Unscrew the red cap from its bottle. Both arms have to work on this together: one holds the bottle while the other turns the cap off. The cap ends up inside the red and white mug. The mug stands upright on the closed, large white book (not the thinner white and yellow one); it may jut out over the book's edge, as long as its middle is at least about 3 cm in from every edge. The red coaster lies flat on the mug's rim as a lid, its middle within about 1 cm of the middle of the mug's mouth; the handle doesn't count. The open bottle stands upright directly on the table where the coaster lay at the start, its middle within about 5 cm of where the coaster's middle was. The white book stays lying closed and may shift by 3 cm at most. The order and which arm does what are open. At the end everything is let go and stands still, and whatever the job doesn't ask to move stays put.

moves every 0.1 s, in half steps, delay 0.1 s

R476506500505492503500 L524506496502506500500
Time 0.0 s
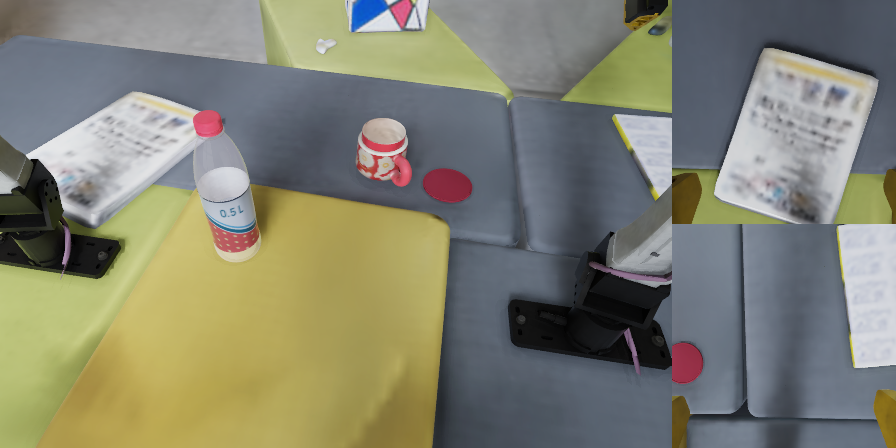C548 R608565392508588547598501482095 L389566429507590544599500484094

R449514500509486505500 L547512492502510500500
R407524501516474510500 L586520483504518497500
R374520501525466514500 L610518478507522495500
R361518505531462517500 L620518478511522494500
R362516511534464521500 L620518480513520492500
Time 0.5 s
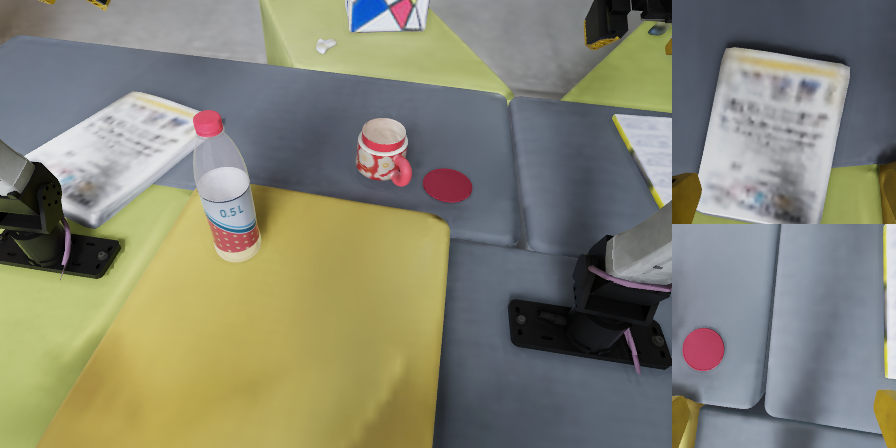C548 R591572390495585552600506501095 L406572425516590541595498467094

R363518515532464521500 L619518486513518492500
R363516517532466523500 L620518488513516492500
R362514511534464523500 L620518492513516492500
R363512505535466525500 L622518492513516492500
R366510496537466526500 L623522496511516492500
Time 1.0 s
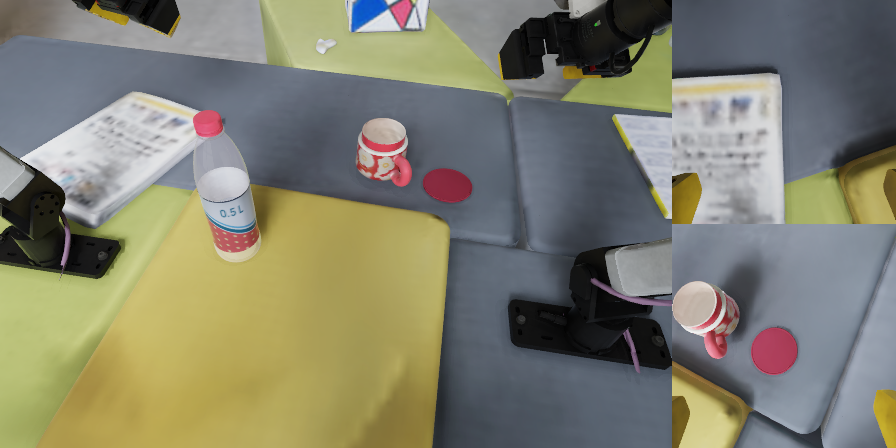C548 R565580389472577557595513529095 L430578419526588541587498450094

R367506492537466526500 L627526495509518492500
R371506483537466526500 L629528495509518492500
R373502479537468526500 L631526492511520492500
R375500470537468528500 L631526492511520490500
R377496466537470528500 L632526492511520490500
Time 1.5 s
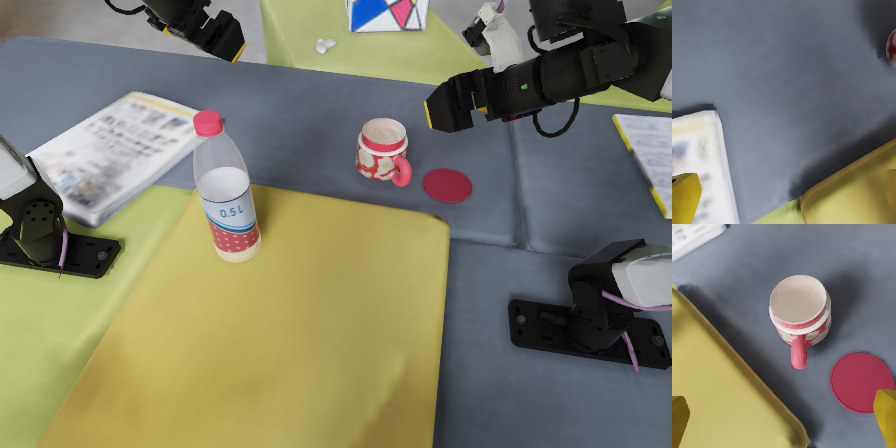C548 R535591379443562554577518561095 L458585415536585537574498433094

R380494459538470530500 L632526492509522490500
R381492455538470532500 L636520491511524490500
R383492453536470533500 L640510491512524488500
R382494451536470533500 L646500490513526484500
R380490449534470533500 L646500490513528484500
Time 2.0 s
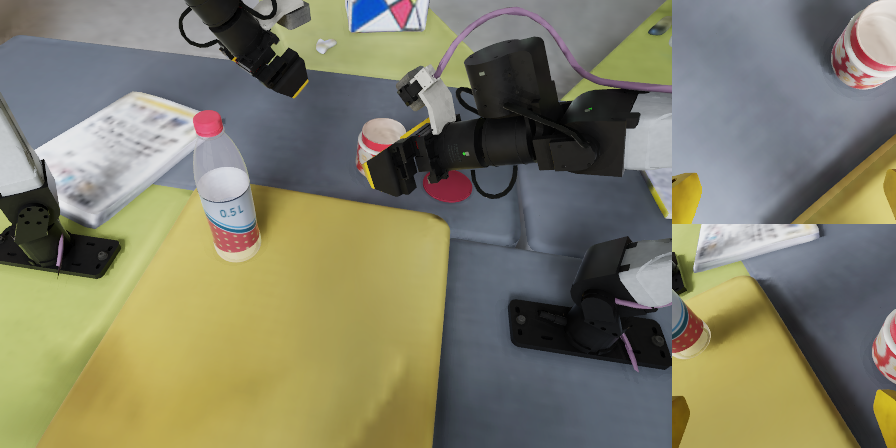C548 R514598367425549544557515581095 L481595411542585532563498423094

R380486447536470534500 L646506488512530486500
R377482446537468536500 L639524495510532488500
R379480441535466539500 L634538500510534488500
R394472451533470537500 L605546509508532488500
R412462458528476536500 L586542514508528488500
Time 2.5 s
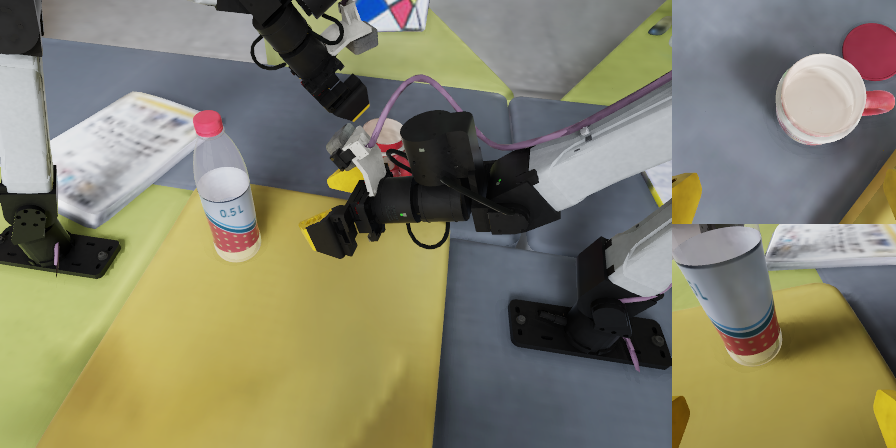C548 R489609352411535528531505595095 L507605410551582527547500412094

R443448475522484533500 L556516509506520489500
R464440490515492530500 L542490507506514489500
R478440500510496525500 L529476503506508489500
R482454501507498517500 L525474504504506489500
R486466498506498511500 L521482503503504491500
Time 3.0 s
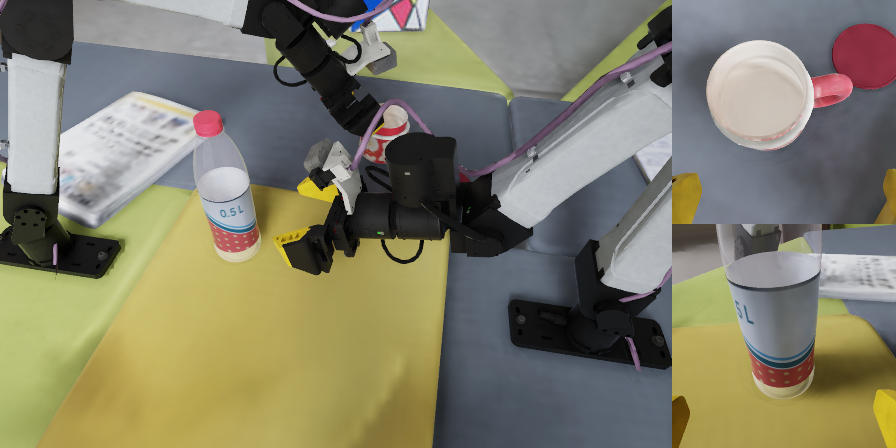C548 R484607349406525525526501597095 L512609410554581525541501409094

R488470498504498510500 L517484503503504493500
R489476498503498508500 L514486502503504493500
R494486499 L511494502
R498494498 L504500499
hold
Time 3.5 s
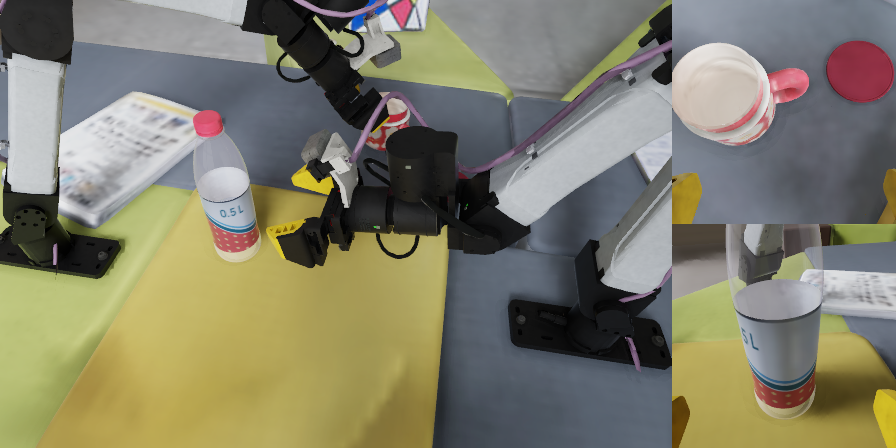C548 R482603349405520525525500597095 L514607410558578525539501408094

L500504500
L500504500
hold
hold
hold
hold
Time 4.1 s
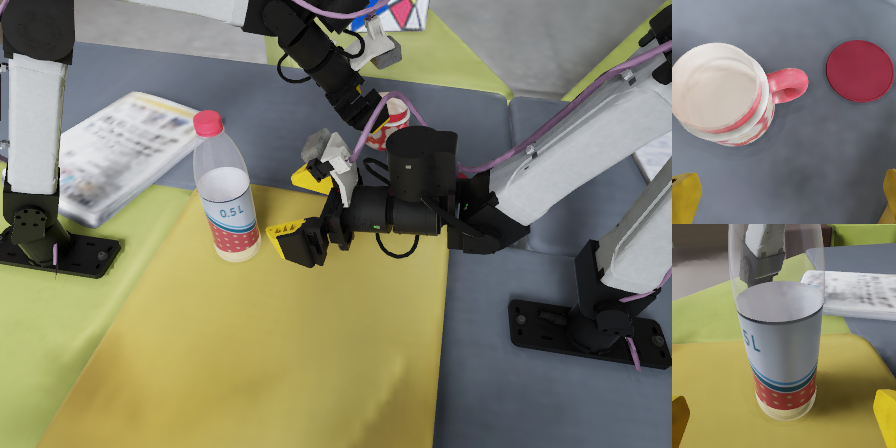C548 R482603349405520524525500597095 L514607410557578525539501408094

R488504502 L503498518500496498500
R477506506 L506498534501494496500
R457512511 L510498559503490491500
R446516515 L512498581506486489500
R440518516 L519504590506484487500
R438514517 L525506587508486487500
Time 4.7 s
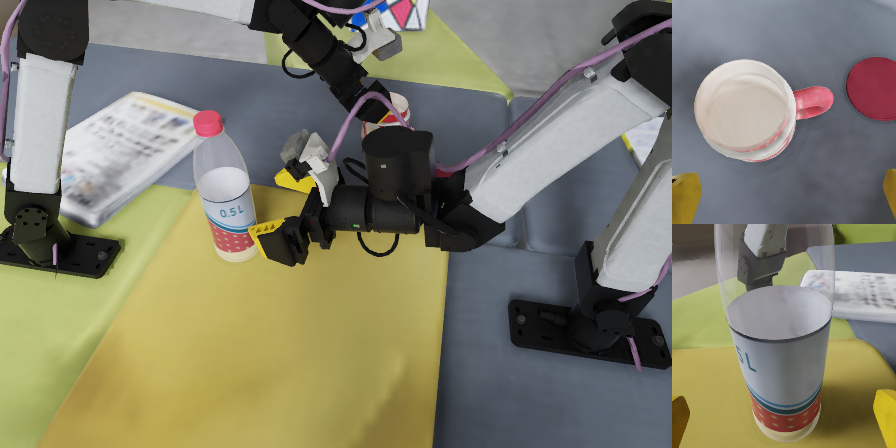C548 R475604351405520524525500597095 L516608419559576529543500410094

R444512516 L533522561506490489500
R452512514 L533534541503494493500
R469510509 L526528522
R479512506 L521526517
R485512505 L520518513
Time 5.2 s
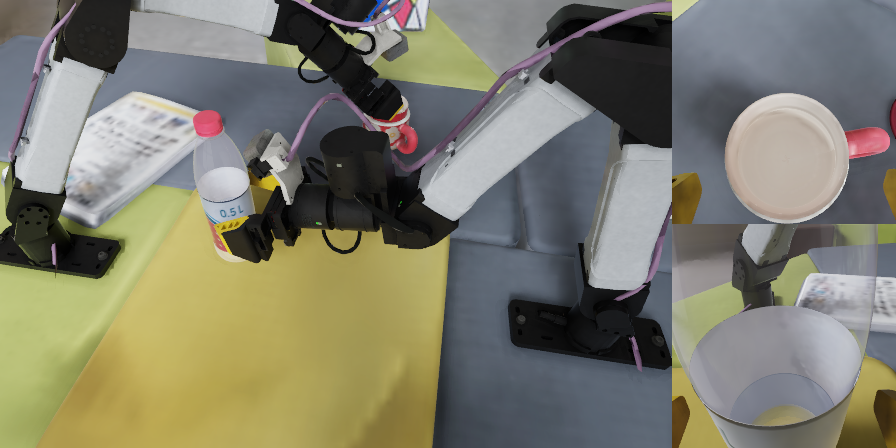C548 R465606353405520524525500597095 L521614429560573533547500412094

R483512505 L521516515
R485512505 L518516513
R490512504 L512514508
R494510503 L509512507
R498510502 L510510509
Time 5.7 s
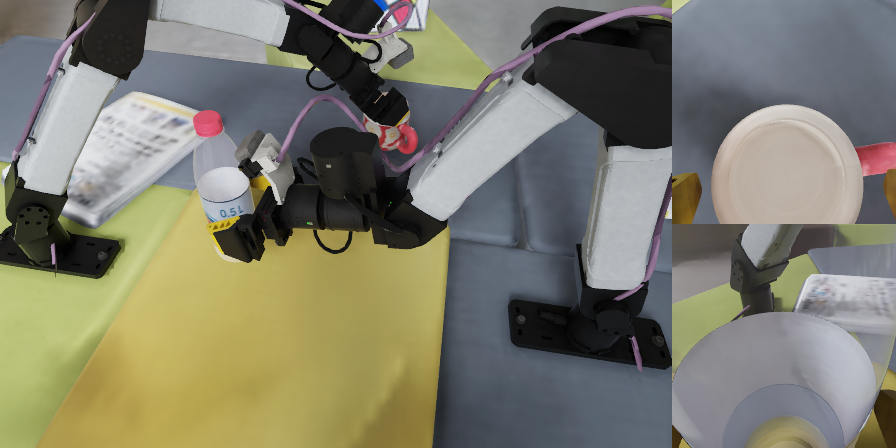C548 R462607354405520524525500597095 L524618431561572533547500412094

R498508502 L512510508
R498508502 L512514508
R498510502 L510514509
R498508502 L507510507
R500504502 L503504506
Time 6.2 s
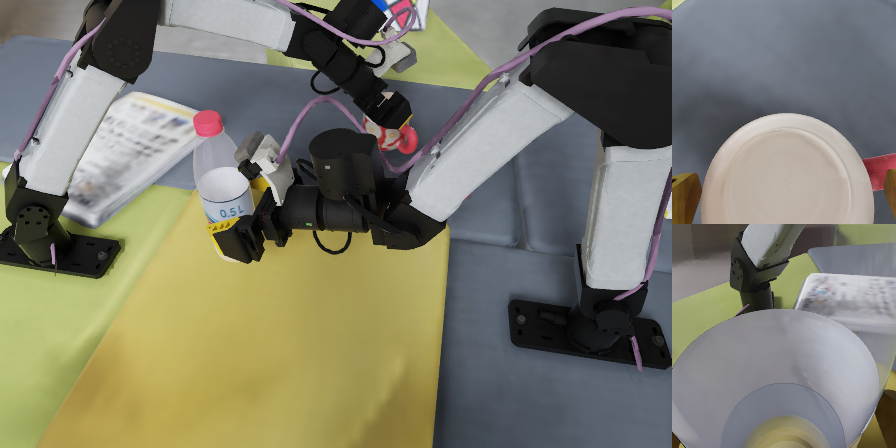C548 R462608354405520524525500597095 L526620432561572533547500412094

R500500500
hold
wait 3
R500500500500500500460 L500500502500500500460
R500500502500500500460 L500500500500500500460
R500500502500500500460 L500502500500500500460
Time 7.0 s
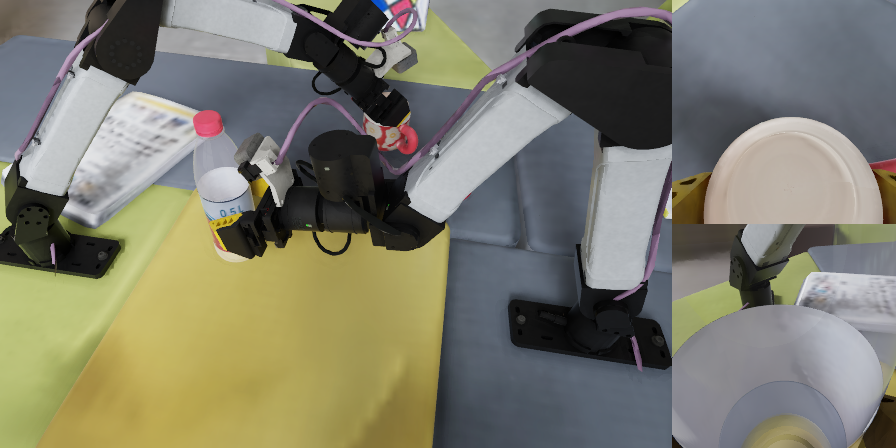C548 R462608354405520524525500597071 L527620432561572534548501412076

R500500500500500500460 L500502500500500500460
R500500500500500500460 L500502500500500500460
R500500500500500500460
R500492500 L498486498
R500484500 L498472498
R500472500 L495446497
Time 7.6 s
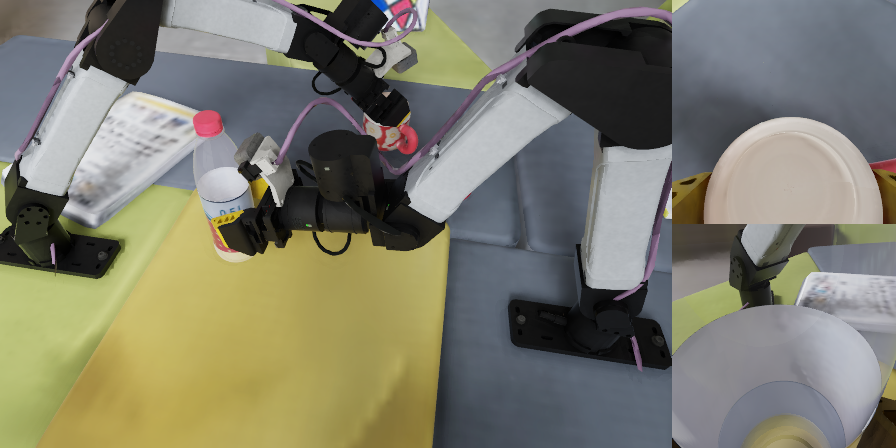C548 R462608354405520524525500597066 L526620432561572534548501412076

R500458500 L493418495
R502446500 L493394497
R504432499 L494374499505500491490
R502420500501500506490 L468356505506492489490
R500408500502500512490 L441342510506484489490
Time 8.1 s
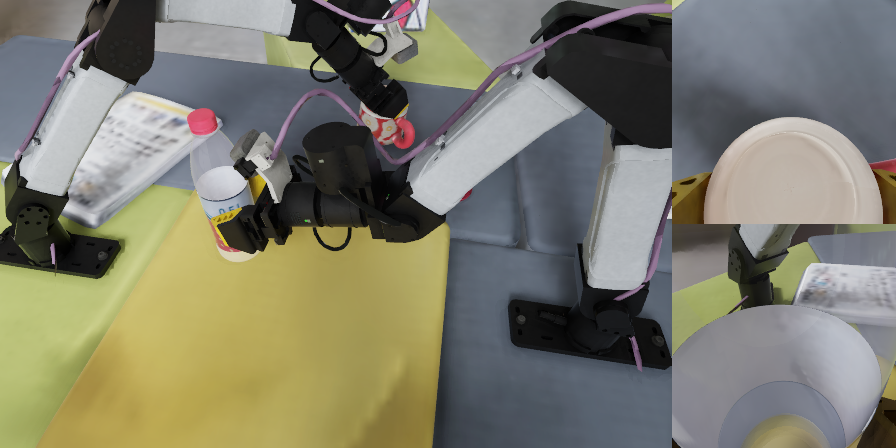C548 R462607354407527524525500597066 L524615431556576531548501412076

R498396502503500516490 L403334516508476487490
R498392502503500516490 L378322522509470482490
R499392506505500515490 L358346526513466482490
R501394508505500515490 L352382525513464484490
R511406527508506513490 L354424523512464486490
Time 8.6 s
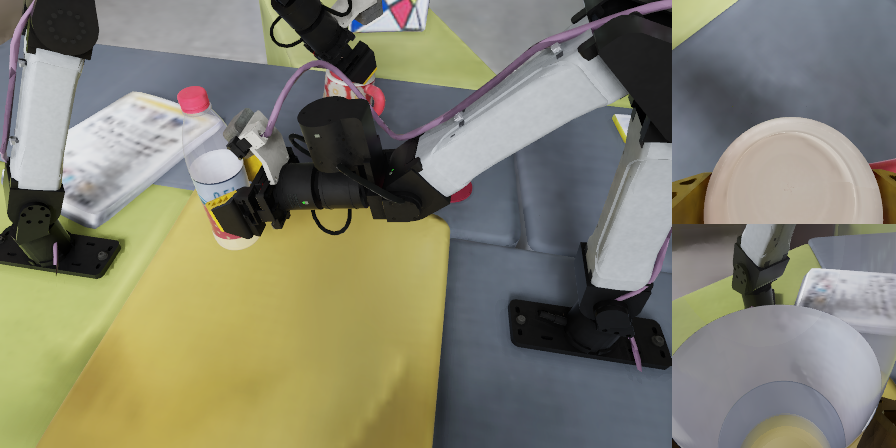C548 R462600354407527523524500597066 L505600434551577538559500419076

R520416545512510508490 L359446520512466486490
R530430568513516506490 L366450522513466484490
R534438580515518504490 L368442524515466483490
R534444580517518503490 L369432528519466481490
R533444578519516503490 L369430528521466480490
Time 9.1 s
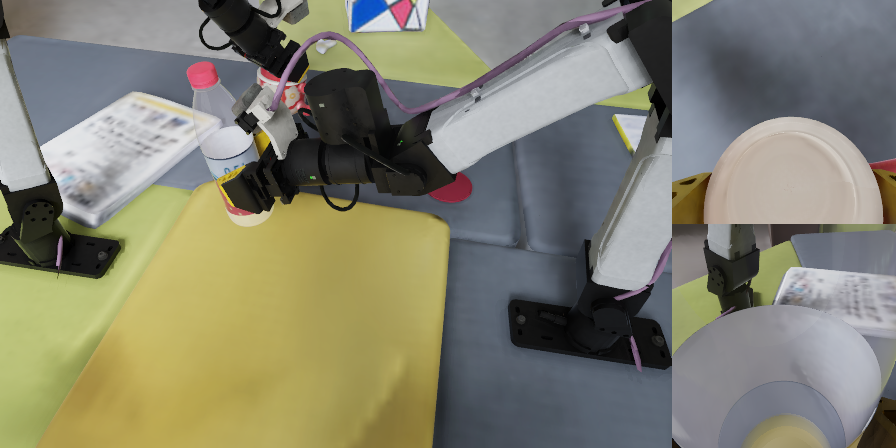C548 R467598365410532531531495595066 L472602436538580547576502435076

R531440578519516505490 L367438526521466480490
R531438578521516507490 L366448524520468485490
R531436578521516507490 L368456522518468487490
R529438578521516507490 L368460520518470489490
R530440580521516505490 L368464520518472489490
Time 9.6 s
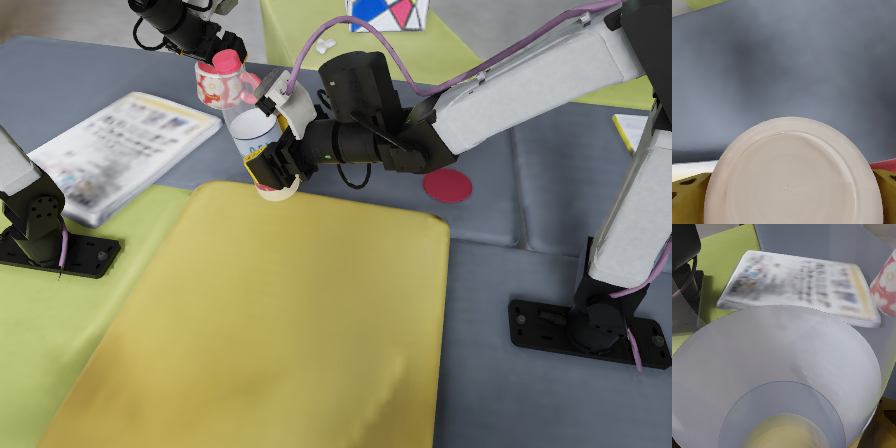C548 R473600378416536540538487592066 L445601439529578556588501452076

R530444580523518504490 L369466518519474491490
R528452581523518502490 L391484516519480491490
R528462581522518498490 L415504512519488493490
R528478581520518497490 L451526508519498493490
R528492581520520497490 L475536508519504493490
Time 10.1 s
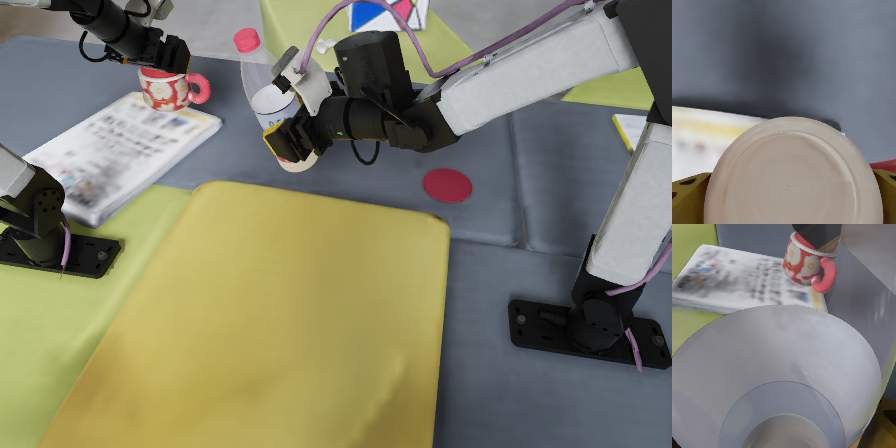C548 R479599393422536552547477585066 L418608441516578560596501472076

R527506575519520495490 L494524513521508492490
R522510571522520496490 L502508522525508492490
R519508568524520500490 L509494527525506492490
R519506566527520502490 L511494527523504492490
R518498558525518504490 L509502517517504495490
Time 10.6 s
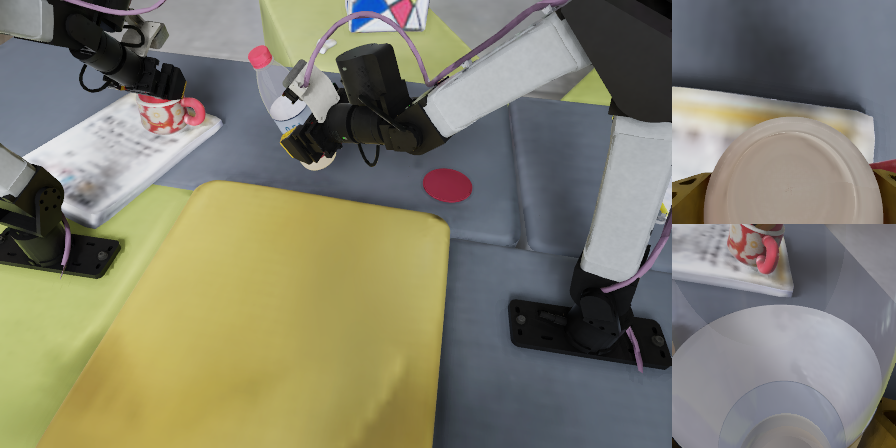C548 R484610403431541560551468580066 L416616441519576562596500471076

R516492550523516504490 L506512511513504496490
R512478536519512507490 L503510506510504496490
R508468525516510510490 L502510502506504499490
R507464519514508510490 L502510498
R507464515512506510490 L501510496
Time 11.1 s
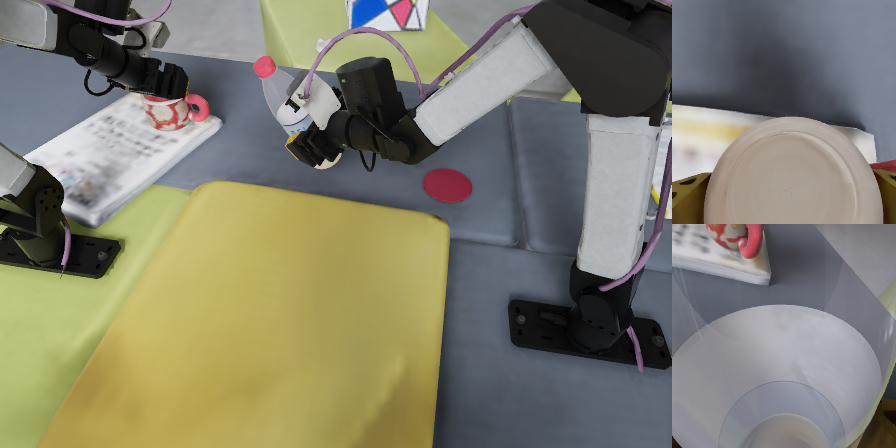C548 R486614409436539566554462575066 L416616443521572566596500470076

R506466513510506511490 L499510494
R506468513510506509490 L499510494
R506472511510506509490 L499510494
R506478509507504507490 L499510492
R505484503505502503490 L499510492
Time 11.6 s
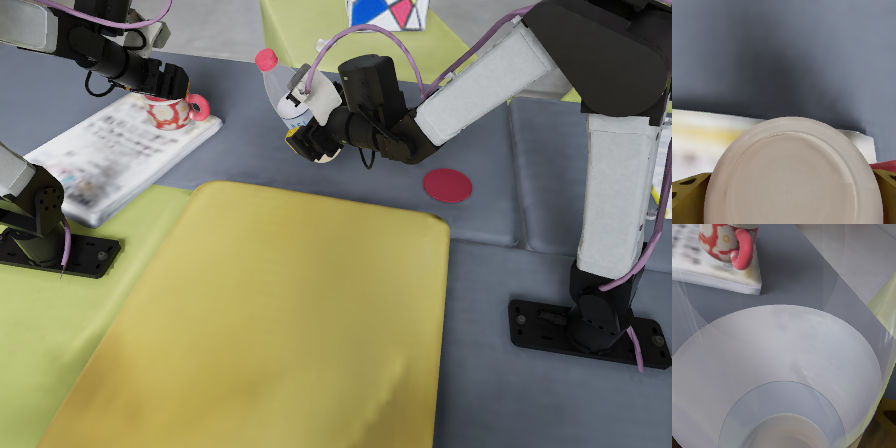C548 R486611411436534569557461572066 L417616444522570568595500469076

R502488502 L499510492
R500492498 L499510492
R500492498 L499510492
R500492498 L499510492
R500492498 L499510492
R500492498 L499510492
R500494498 L499510492
R500496498 L499510492
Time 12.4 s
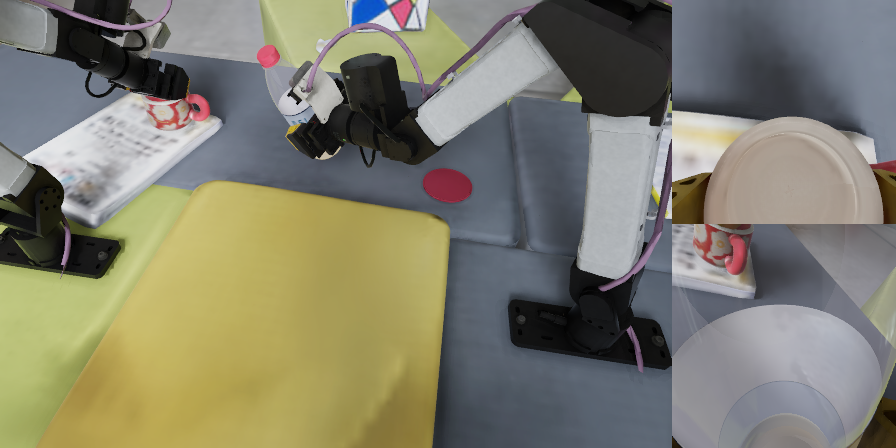C548 R486610411436533570558460571066 L417616444522570568595500469076

L499510492
L499510492
L499510492
L499510492
L499510492
L499510492
L499510492496500501519
L499510492496500501519
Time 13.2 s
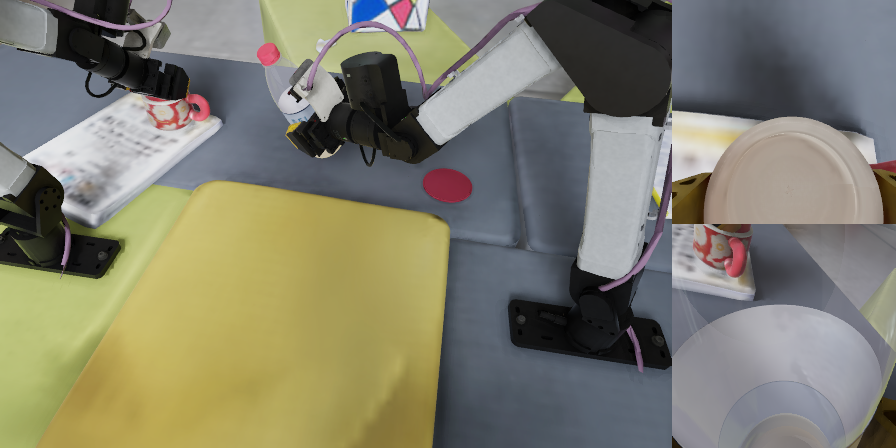C548 R486610411436533570558460571066 L417616444522570568595500469077

L499510492496500501517
L499502494
L498498498
L498498498
L497482496
L497466494
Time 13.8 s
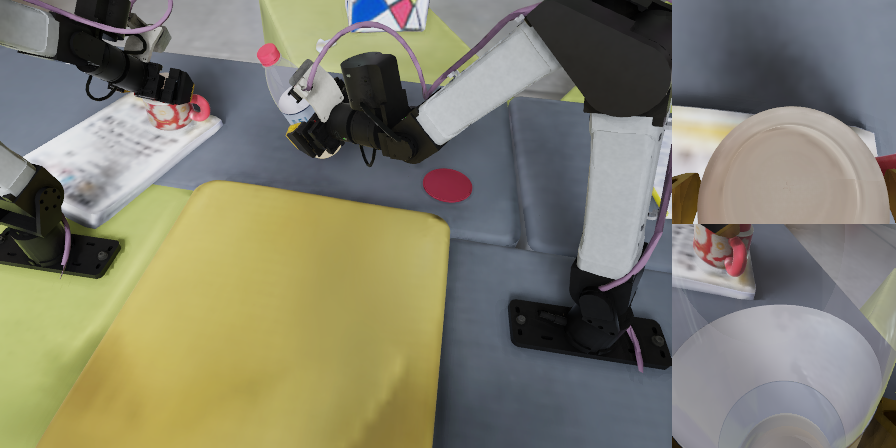C548 R486610411436533570558460571066 L417618443522571567595500469093

L497434492
L497404496
L510384486507512505500
L522388472508524511500
L541406444506546523500
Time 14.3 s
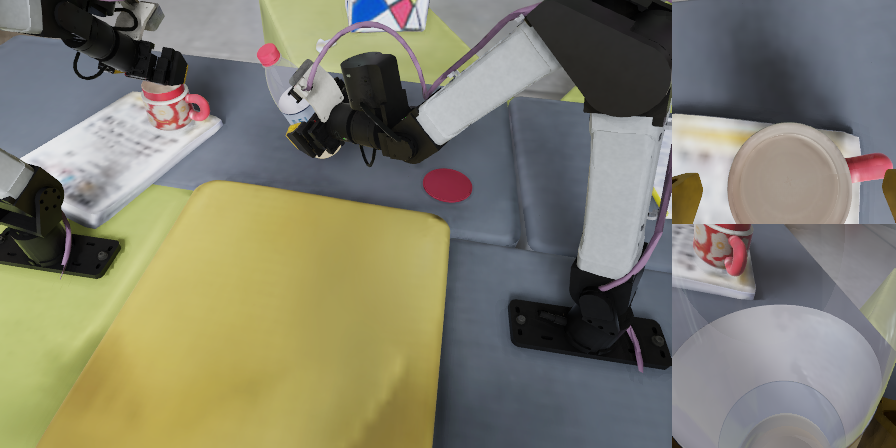C548 R486610411436533570558460571066 L417603442523570568594502466093

L564418424506564534500
L575422414507576539500
L575420412509582541500
L569420413511582543500
L567420414511582543500
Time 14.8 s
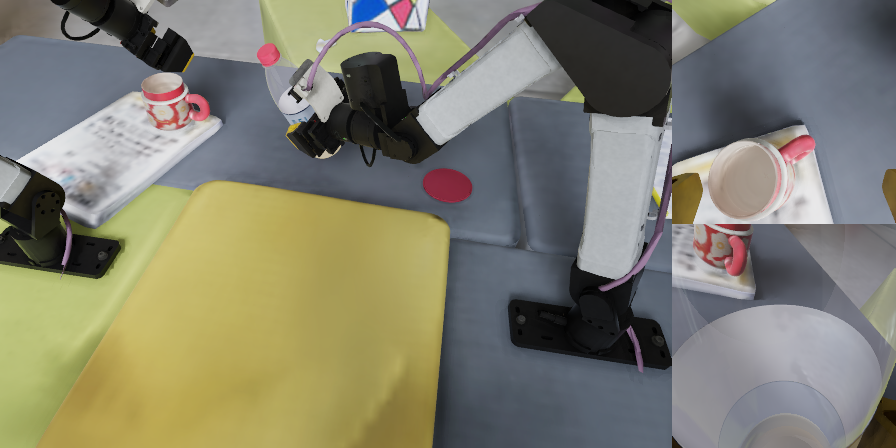C548 R486610411436533570558460571066 L431589430536572559571520432093

L566424412512582545500
L565430414510582547500
L562438412510582547500
L557438415510580549500
L558448421512580549500
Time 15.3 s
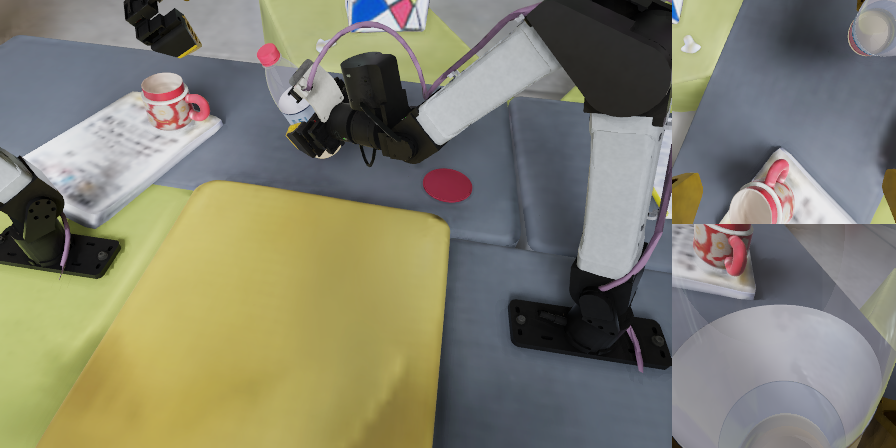C548 R486610411436533570558460571066 L449572415547578543518539410093

L559460429512580549500
L568494444513580551476
L576518459513580551476
L568532472512570545476
L558530480510560537487
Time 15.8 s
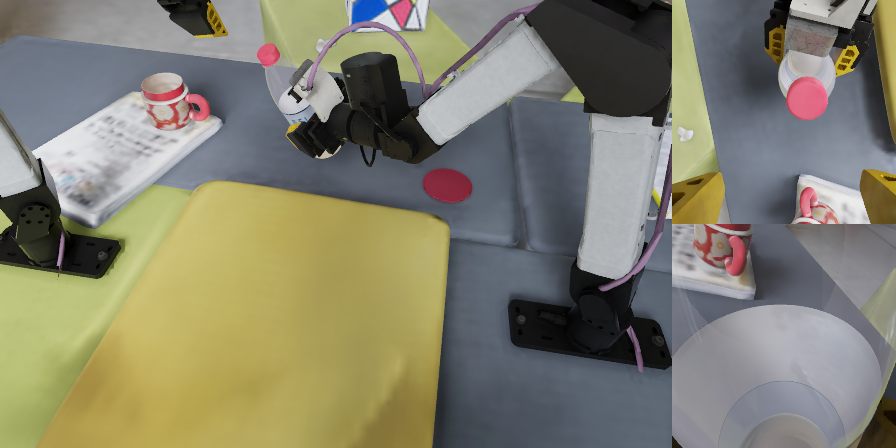C548 R486610411436533570558460571066 L468566404542587525460543419067

L526516486508538523493
L504498489506522513500
L488492492503510508500
L491490493503504504500
L493494495
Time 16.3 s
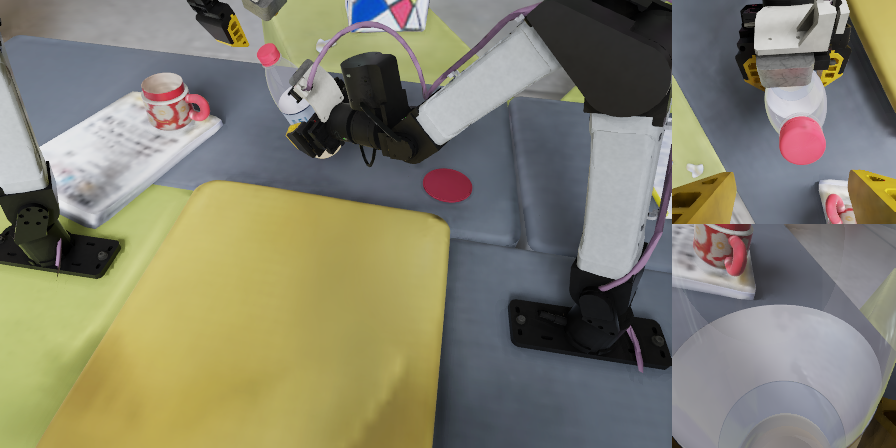C548 R486610411436533570558460571066 L474570403536591520440539430057

L495496495
L497494496
L499494496
hold
hold
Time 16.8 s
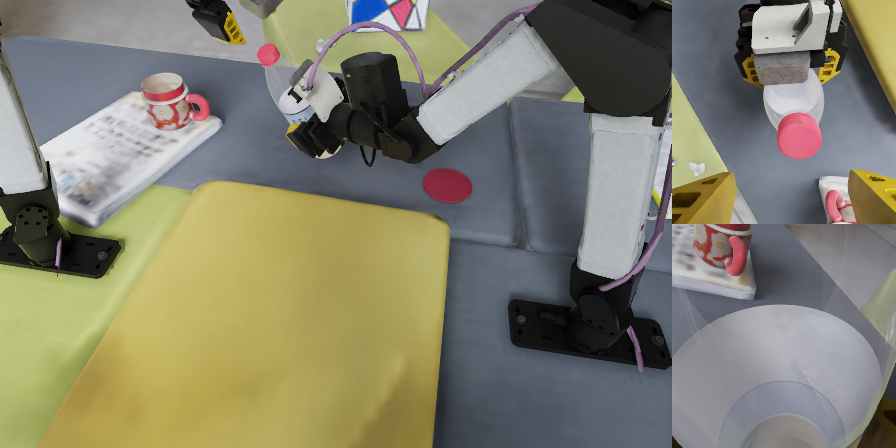C548 R486610411436533570558460571066 L473569402536591520439539431057

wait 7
L504516501
L507530503
L509532503
L509524503
L509510505503500491500
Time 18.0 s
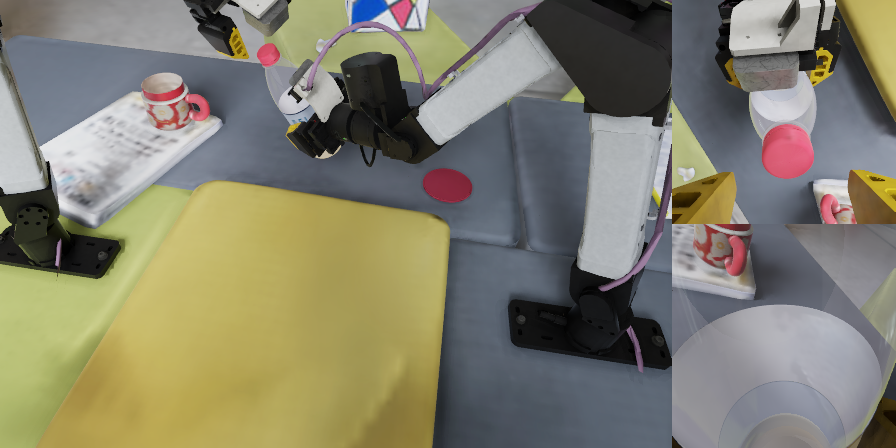C548 R486610411436533570558460571066 L474575402532593518438536430057

L507510503503500493500
L504506501503500493500
L504500501505500491500
L502500502503500491500
L502500502503500491500
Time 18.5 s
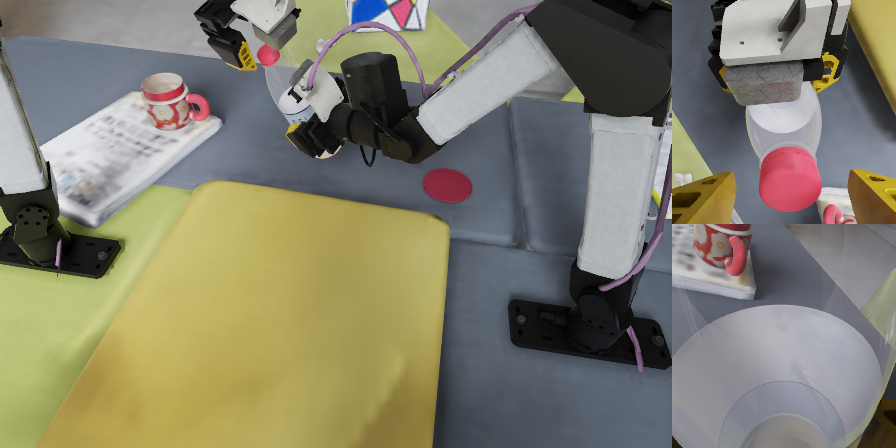C548 R486610411436533570558460571066 L476580403532593518437535431057

L502494502503500491500
L500492500503500493500
L496488499503500493500
L495488497503500493500
L493488497503500493500
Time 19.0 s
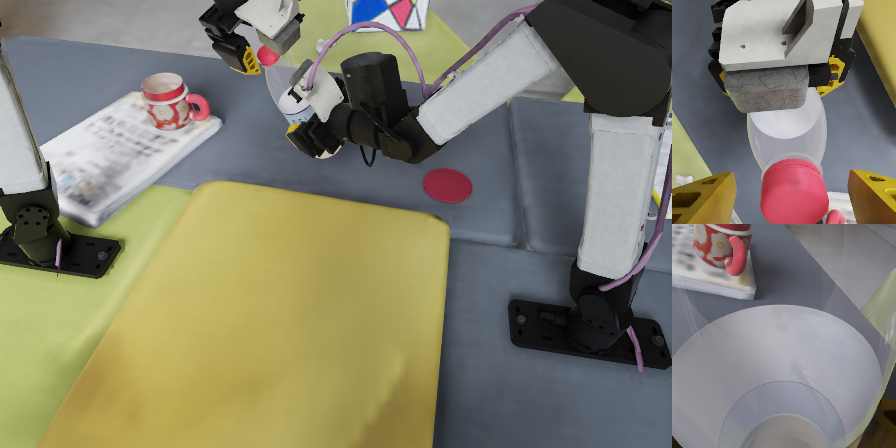C548 R486610411436533570558460571066 L477581404533592519438536431057

L493488497
L493486497
L498490498
hold
hold
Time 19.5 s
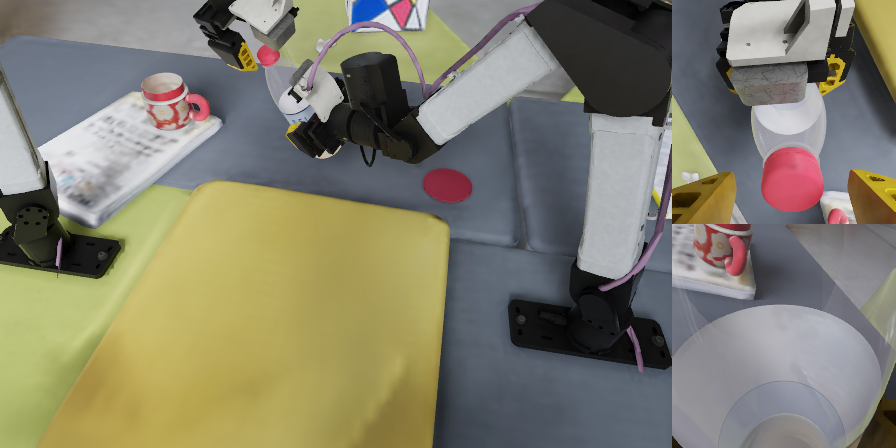C548 R486610411436533570558460571066 L476579403536591520439540431057

L500506500
hold
hold
hold
hold
L500500500498500502460
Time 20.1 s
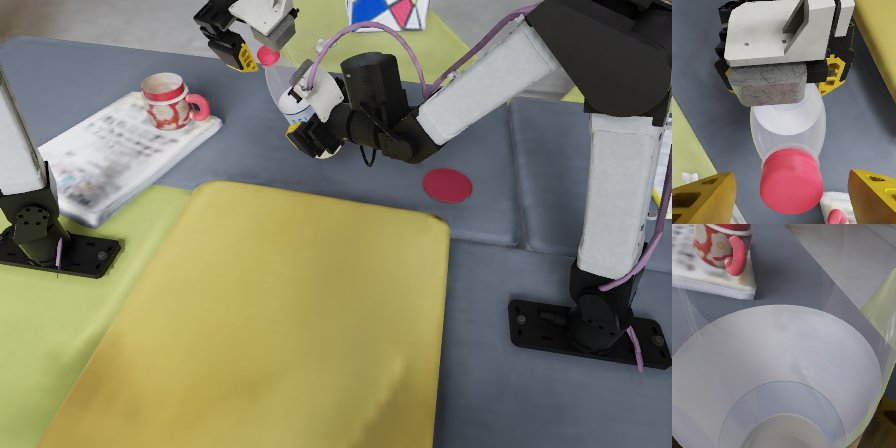C548 R486610411436533570558460571066 L476579403536591520439539431057

L500500500498500502460
L500500500498500500462
L500500502498500500470
L500500500498500500470
L500500500498500500470
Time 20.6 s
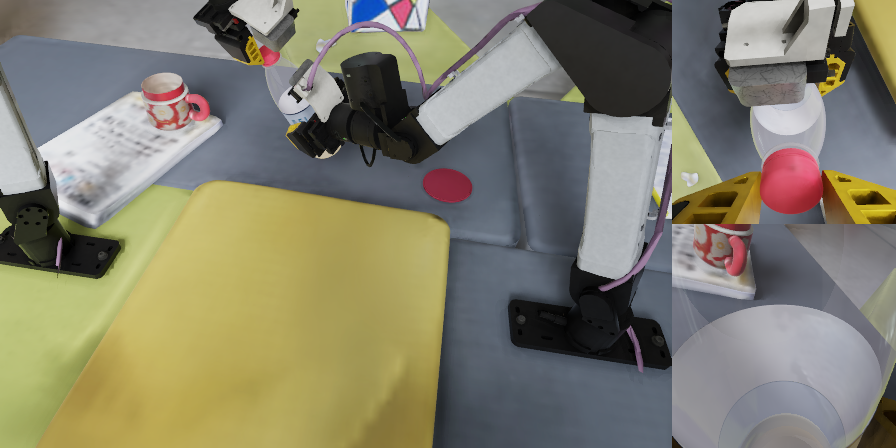C548 R486610411436533570558460571066 L476579403536591520439539431030

L502500500482458491490
L502500500464414482490
L502500500449378474490
L502500502440358469490
L500502502436348468490
L500502502436344466490
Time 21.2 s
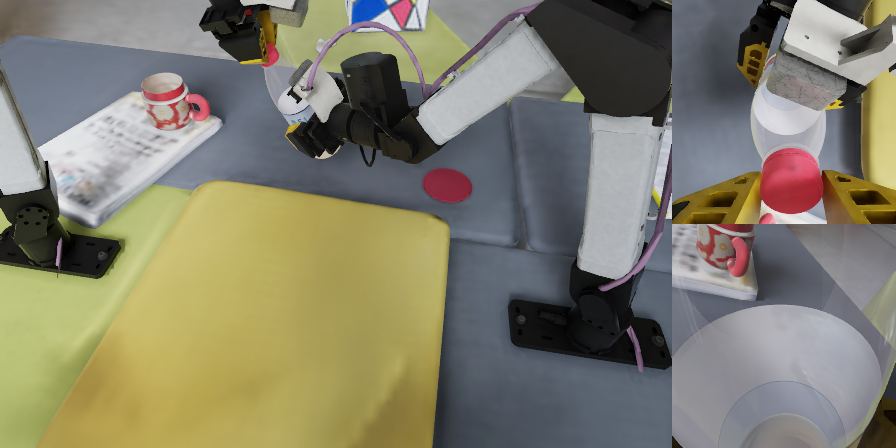C548 R486610411436533569557460572066 L476579403535591520488526404030

L502502502435342464490
L502504500433342465490
L502504502433342465490
L504502501433342465490
R498494502 L504502499435340464490
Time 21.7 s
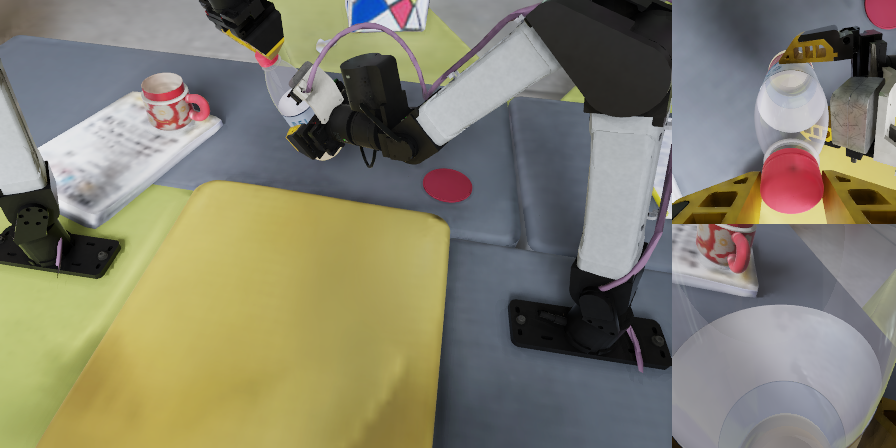C548 R486611411436534569557460572066 L475579403534592520573487433030

R496490503 L506502499435340464490
R496488503 L504494497453384473490
R496490503 L501484494470428481490
R496490503 L497476492484464489490
R498494502 L494472491491482493490
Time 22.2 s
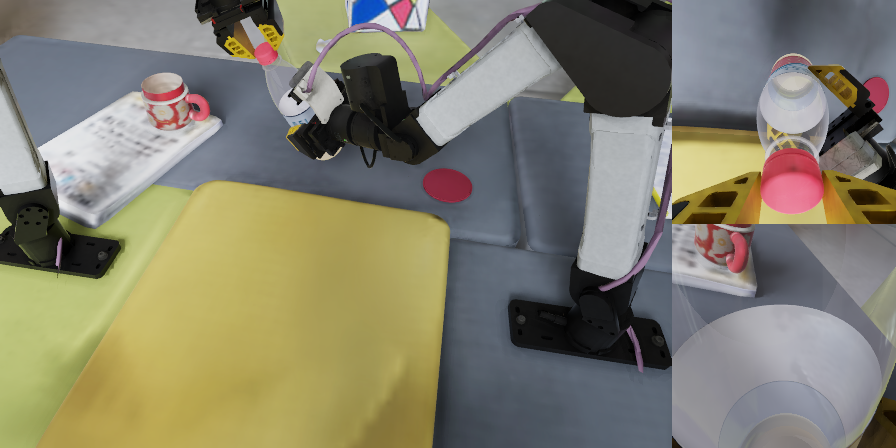C548 R486610411436533570557460572066 L474578403534592520593464505030

L495478493495490497490
L497490494496494499490
L496502499
L496504499
hold
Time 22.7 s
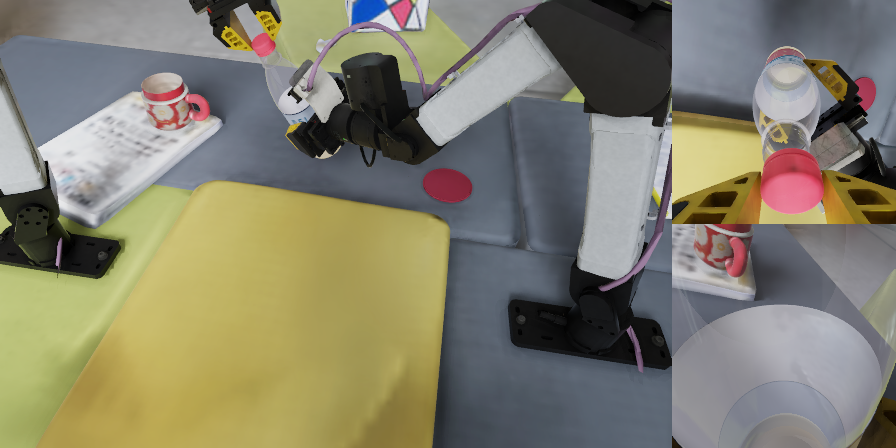C548 R486610411436533570558460571066 L474575402536592518592462510030

hold
hold
hold
hold
hold
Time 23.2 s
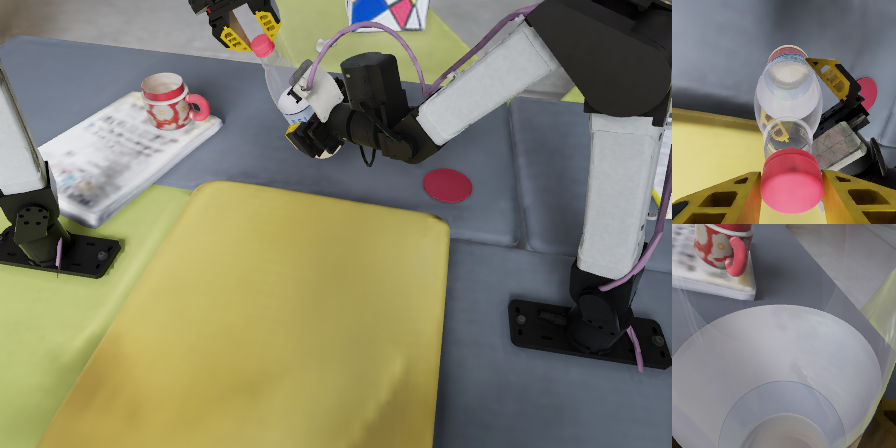C548 R486610411436533570557460571066 L474575401536592518592462512030

hold
hold
hold
hold
L476492504
